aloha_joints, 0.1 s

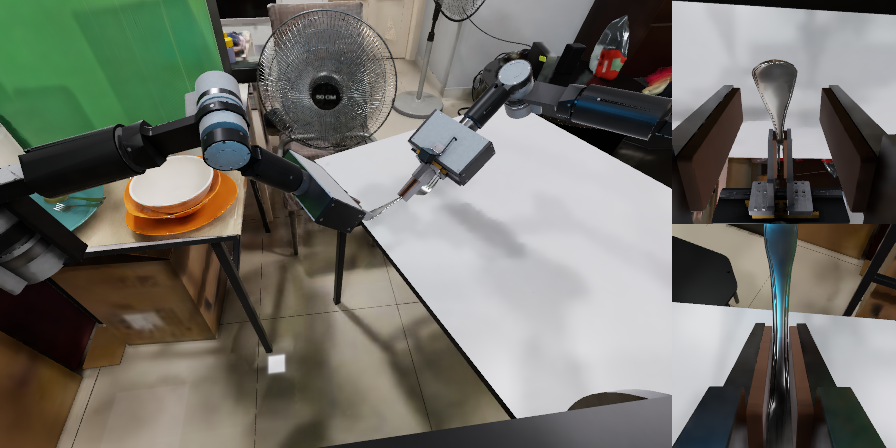R joints 0 65 -9 -59 145 79 -91, 599 -210 83, -33 69 -64, 91 42 0, 6. L joints 1 95 -10 -79 109 -57 -22, 553 -106 96, 30 -64 -71, 90 43 0, 32. Torso joints 406. Base. Head -7 48. Camera 134 -8 521, 67 -8 -74, -12 -99 0
[0.011, 1.664, -0.173, -1.376, 1.896, -1.002, -0.392, 0.44, 0.000, 1.132, -0.158, -1.021, 2.536, 1.379, -1.582, 0.09, 0.406, 0.000, 0.000, 0.000, -0.120, 0.835]

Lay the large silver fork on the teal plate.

[0.018, 1.707, -0.162, -1.305, 1.893, -0.980, -0.365, 0.44, 0.000, 1.132, -0.158, -1.022, 2.536, 1.379, -1.582, 0.00, 0.406, 0.000, 0.000, 0.000, -0.120, 0.834]
